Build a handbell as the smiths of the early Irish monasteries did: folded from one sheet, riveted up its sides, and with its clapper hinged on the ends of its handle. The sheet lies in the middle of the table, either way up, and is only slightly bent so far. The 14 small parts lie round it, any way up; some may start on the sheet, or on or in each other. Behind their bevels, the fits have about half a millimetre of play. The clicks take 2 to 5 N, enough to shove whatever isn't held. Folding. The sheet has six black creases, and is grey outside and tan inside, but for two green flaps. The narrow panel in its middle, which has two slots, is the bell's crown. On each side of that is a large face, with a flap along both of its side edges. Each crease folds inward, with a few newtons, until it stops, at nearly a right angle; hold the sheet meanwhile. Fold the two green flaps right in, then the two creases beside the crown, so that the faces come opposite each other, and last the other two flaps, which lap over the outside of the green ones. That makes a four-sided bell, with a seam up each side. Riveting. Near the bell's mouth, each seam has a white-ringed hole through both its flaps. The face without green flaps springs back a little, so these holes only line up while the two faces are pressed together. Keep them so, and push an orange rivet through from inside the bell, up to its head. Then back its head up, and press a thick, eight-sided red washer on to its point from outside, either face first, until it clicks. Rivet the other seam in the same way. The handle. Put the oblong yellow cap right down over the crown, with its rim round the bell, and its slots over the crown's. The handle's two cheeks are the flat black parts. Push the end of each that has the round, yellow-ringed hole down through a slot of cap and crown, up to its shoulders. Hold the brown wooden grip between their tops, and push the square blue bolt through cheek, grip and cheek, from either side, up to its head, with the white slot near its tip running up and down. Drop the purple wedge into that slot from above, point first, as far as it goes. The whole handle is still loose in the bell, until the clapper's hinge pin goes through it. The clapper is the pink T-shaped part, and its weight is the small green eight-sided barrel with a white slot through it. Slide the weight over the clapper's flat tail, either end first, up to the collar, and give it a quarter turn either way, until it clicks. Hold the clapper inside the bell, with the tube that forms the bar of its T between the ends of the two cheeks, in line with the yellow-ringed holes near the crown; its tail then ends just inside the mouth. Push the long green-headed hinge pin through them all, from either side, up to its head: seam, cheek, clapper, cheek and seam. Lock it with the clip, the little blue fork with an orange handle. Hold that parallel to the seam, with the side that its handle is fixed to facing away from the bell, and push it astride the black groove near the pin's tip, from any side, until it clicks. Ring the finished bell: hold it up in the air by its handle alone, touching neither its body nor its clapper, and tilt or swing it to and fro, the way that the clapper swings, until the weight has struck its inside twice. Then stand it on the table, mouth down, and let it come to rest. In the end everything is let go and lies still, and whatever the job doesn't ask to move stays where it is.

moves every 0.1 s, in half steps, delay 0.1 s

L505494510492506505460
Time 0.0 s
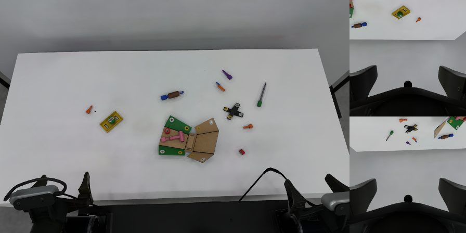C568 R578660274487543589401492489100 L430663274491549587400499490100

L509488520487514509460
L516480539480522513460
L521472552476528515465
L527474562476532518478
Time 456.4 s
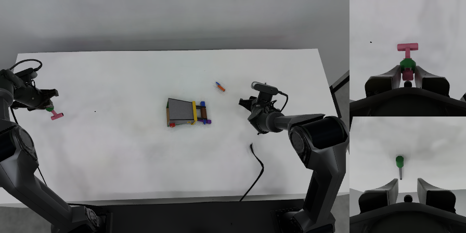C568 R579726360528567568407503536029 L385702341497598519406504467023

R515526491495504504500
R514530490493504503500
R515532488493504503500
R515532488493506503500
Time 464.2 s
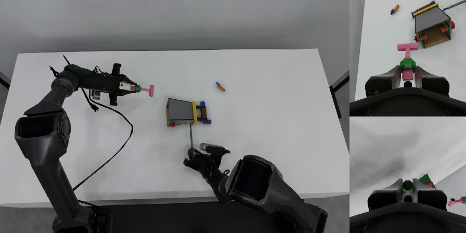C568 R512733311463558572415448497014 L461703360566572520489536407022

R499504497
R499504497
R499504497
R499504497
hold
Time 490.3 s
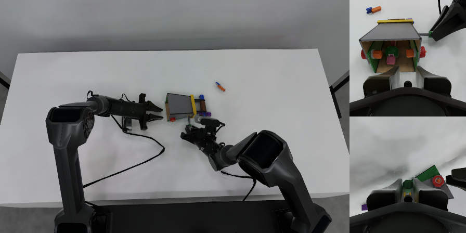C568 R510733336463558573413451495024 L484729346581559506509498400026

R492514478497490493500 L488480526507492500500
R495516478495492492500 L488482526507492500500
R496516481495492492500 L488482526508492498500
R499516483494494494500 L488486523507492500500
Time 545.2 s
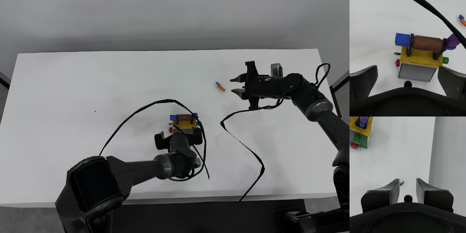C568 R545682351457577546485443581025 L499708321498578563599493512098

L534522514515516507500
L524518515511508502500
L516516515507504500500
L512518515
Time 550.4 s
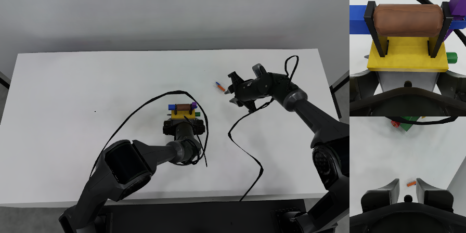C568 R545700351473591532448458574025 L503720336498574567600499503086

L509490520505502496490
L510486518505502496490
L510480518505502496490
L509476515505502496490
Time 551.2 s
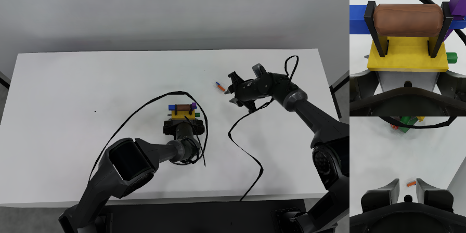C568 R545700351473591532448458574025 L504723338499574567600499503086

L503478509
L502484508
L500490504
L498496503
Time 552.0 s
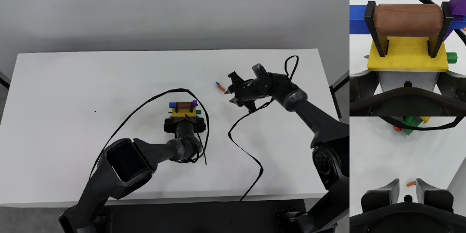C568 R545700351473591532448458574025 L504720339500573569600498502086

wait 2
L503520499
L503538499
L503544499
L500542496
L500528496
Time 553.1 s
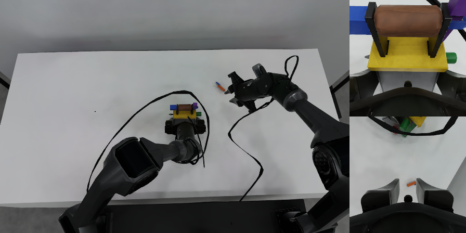C568 R545700351473591532448458574025 L505725340500571570600497502092

L498516489
L497520486494500501500
L496520488494500501500
L498518489
L498516489
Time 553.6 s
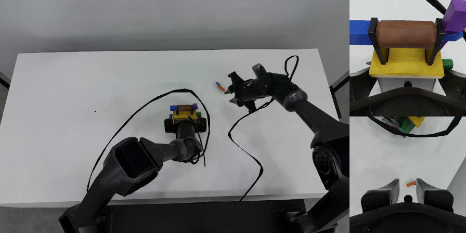C568 R545700351473591532448458574025 L505724341500571571600497503097

L499490476
L499462461
L500440455
L501426458
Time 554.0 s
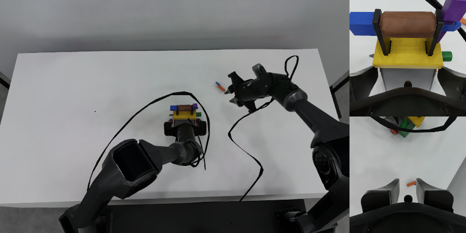C568 R545700351473591532448458574025 L505722336500572569600498502097

L496446476
L492470490
L491486499
L492492502
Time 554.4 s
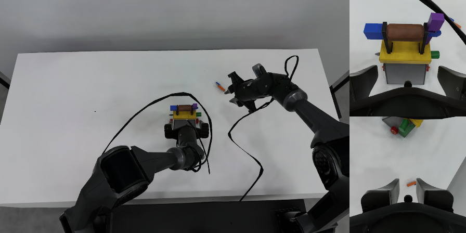C568 R545700351473591532448458574025 L506715332501572569600497502097

L493490503
L495490504
L496492502
L496496502
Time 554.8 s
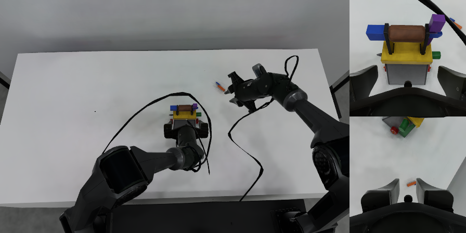C568 R545700351473591532448458574025 L505714332500572569600497503097

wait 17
L501506503
L500512507
L501516510
L503522509498502499500
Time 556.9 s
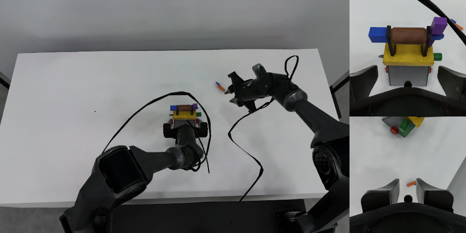C568 R545700351473591532448458574025 L505714333499572570600498503097

L505524510
L510522511
L512518508
L514512504
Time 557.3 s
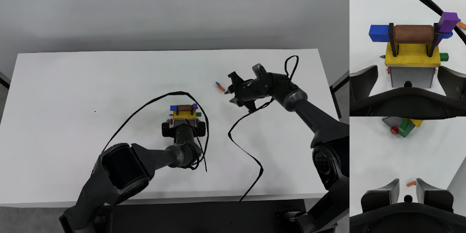C568 R545700351473591532448458574025 L503717334498572569600499503097

L515508503
L515506503
L515506503
L512504500
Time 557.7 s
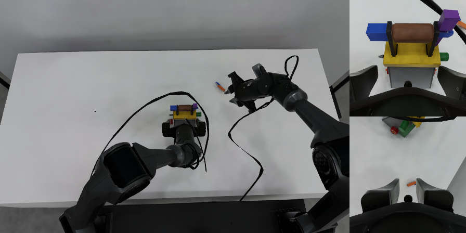C568 R545700351473591532448458574025 L504718335499572569600499503097

L507502500
hold
hold
hold
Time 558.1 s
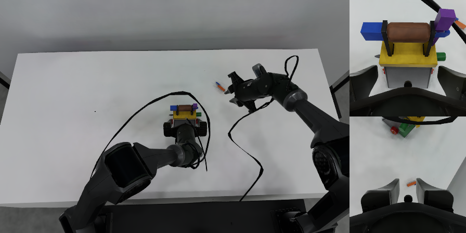C568 R545700351473591532448458574025 L505718335500572569600497502097

hold
R523486508504500493500 L500520512
R549470517509498487500 L500538522
R568458520510496480500 L499540523
R582448524514498478500 L497530519
R580448523514500478500 L497518515
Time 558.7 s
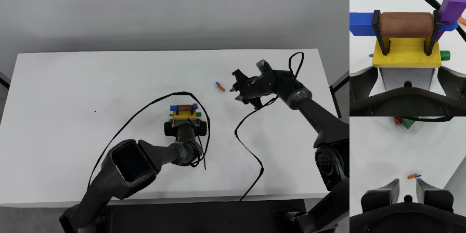C568 R553696353480592535441460571025 L505725338500573569600498502097

R581448519512500477500 L501512510
R582448517512502477500 L500510507
R578452515511502479500 L500508507
R576452511511504479500 L498504506
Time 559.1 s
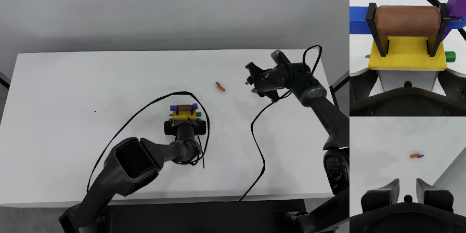C568 R563690356490591540436463568025 L505726339500573569600498502097

R575454510510504480500 L498502503
R552466505507504485500
R531476503504502493500
R513486501 L499500502500500500460
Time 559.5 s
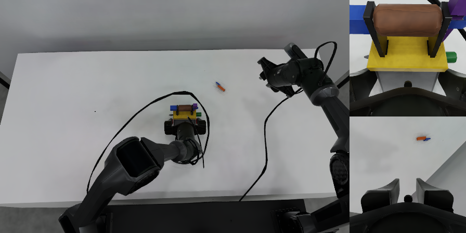C568 R573684358499590544433468566025 L505727339501572569600497502097

R509490501 L499500502500500500460
R507490500 L499500502500500500460
R507490500 L497500501500500500460
R506492502 L500500500500500500460
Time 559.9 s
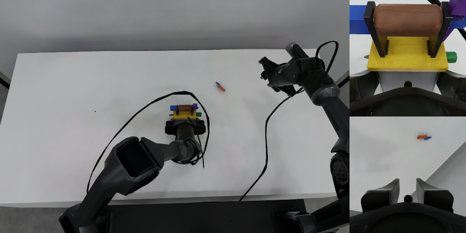C568 R573684358500590544433467566025 L505727339501572569600497502086

R504494500
hold
hold
hold
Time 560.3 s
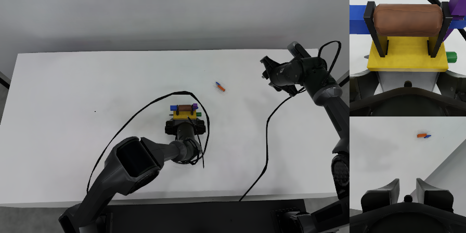C568 R574683358500590544433467566025 L505727339501572569600497502086

L500476500
L499454497
L500440512
L498432525
L499432535
L503436535507498497490
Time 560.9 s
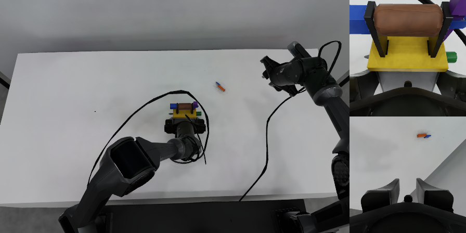C568 R574683358500590544433467566025 L505723339500575566600498501086

L504454534507498497490
L505470529507498497490
L507478526507500497490
L505484525506500499490
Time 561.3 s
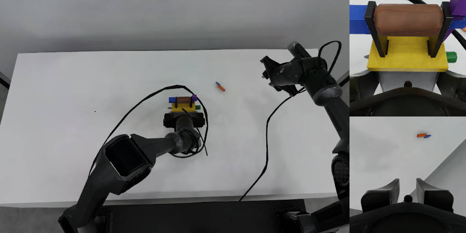C568 R574683358500590544433467566025 L504720344500575566600498503086

L505486525506500499490
L507484526507502500490
L508484524507502500490
L509478520507502500490
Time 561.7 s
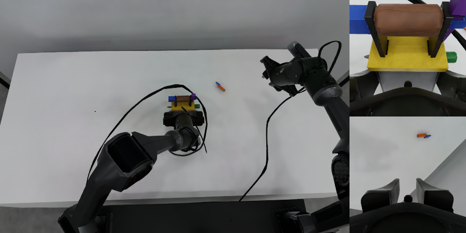C568 R574683358500590544433467566025 L503723346500575566600498503086

L508474517508502498490
L509472515508502498490
L509472513508500498490
L507472512507500500490
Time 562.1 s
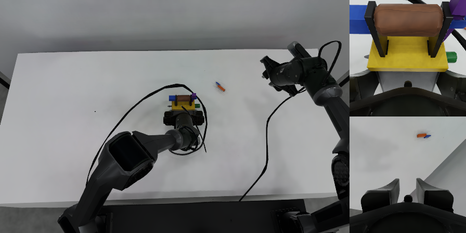C568 R574683358500590544433467566025 L504723346500575566600498502086

L507472512506500499490
L505474510506500499490
L502478508
L501484506
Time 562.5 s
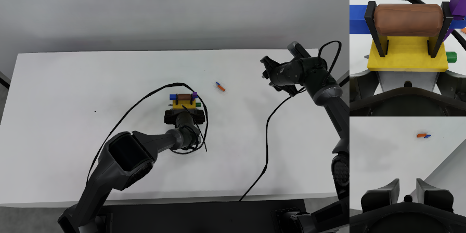C568 R574683358500590544433467566025 L505722347501574567600498502086

L501490503
L500496500
L500498500
hold
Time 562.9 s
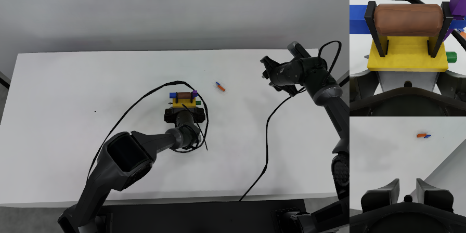C568 R574683358500590544433467566025 L505720348500573568600498502086

hold
hold
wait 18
L501520498
L501538498
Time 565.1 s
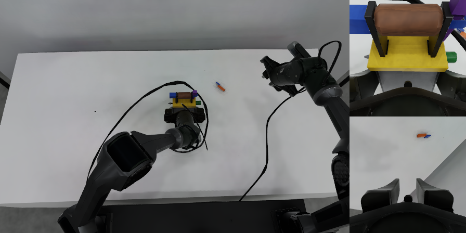C568 R574683358500590544433467566025 L504720348500573568600498502086

L501544498
L501544498
L501530498
L501516498
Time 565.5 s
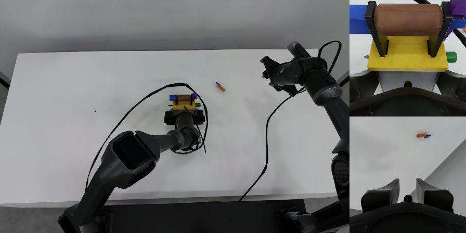C568 R574683358500590544433467566025 L504725348500573568600498502086

L503510499502502501514
L503510499500502500513
L501510498500502500511
L495518492
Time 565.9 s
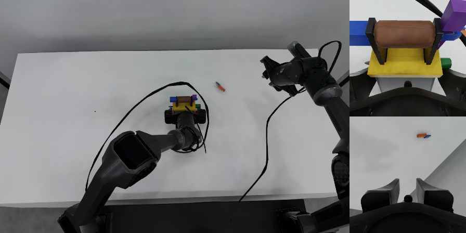C568 R574683358500590544433467566025 L506724349501571570600497502097

L492522490
L492522490
L492522490
L494518491
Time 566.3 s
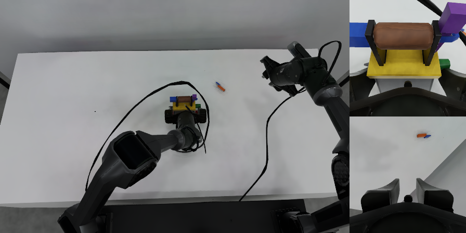C568 R574683358500590544433467566025 L506724349501571570600496502098

L496490476
L501458465
L504436457
L504422457
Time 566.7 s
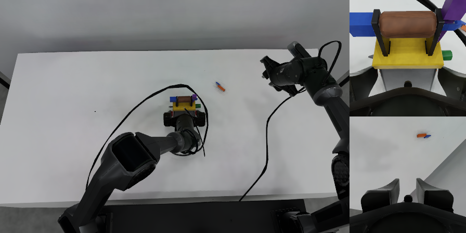C568 R574683358500590544433467566025 L505723345501573569600498501098

L498444473
L496470488
L495488497
L496492500
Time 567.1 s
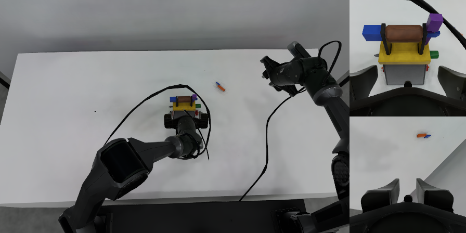C568 R574683358500590544433467566025 L506715341502573569600496501098

L496492500
L496490500
L497492501
L499494502
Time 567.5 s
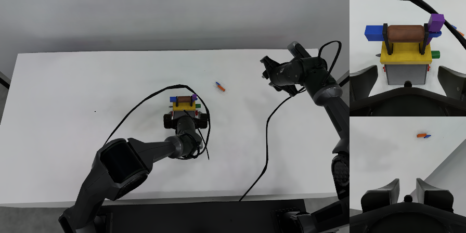C568 R574683358500590544433467566025 L505715341501572569600497501098

hold
hold
hold
R490508508501490498509
R480516516500480496509
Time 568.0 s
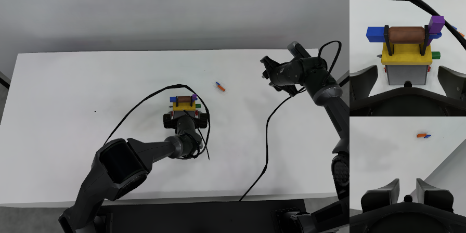C568 R574683358500590544433467566028 L505714341501572569600497501098

R469528525500468493500
R462538533501458491500
R458542535504452491500
R455542537504450491500
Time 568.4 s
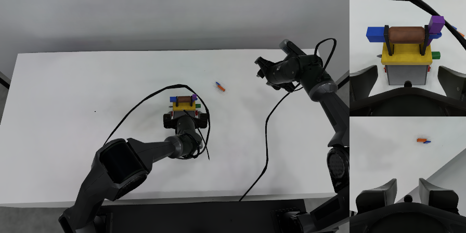C568 R571687361496590543421470554034 L505714341501572569600497501098

R455542537506450490500
R455544537506450490500
R456546536509450489500
R456546536509452489500
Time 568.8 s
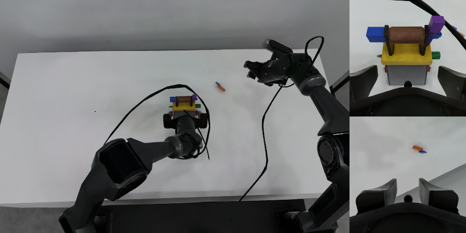C568 R565693366488590543408474529034 L505714341501572569600497501098

R456546536511452490500
R457546534511452490500
R457548534511452490500
R456550531512452489500
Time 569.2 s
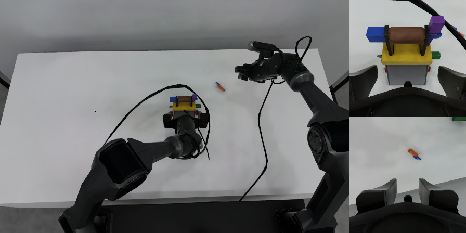C568 R559701371481589542402478502034 L505714341501572569600497501098

R456552531514452490500
R457552530514452490500
R460554529516452489500
R460556529516454489500
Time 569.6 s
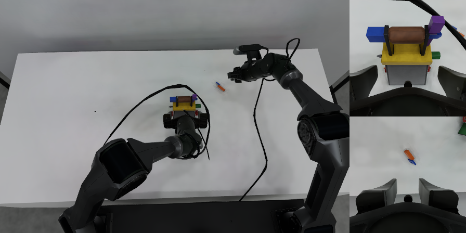C568 R553709376474587541405484475034 L505714341501572569600497501098

R461558527516454489500
R459560526516454489500
R462558523516458489500
R465554521515464491500
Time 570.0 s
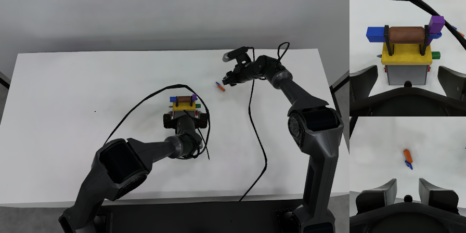C568 R548718379468586541414492450034 L505714341501572569600497501098

R470546517514470493500
R478530512510480495500
R482524510507488497500
R484522511506492499500
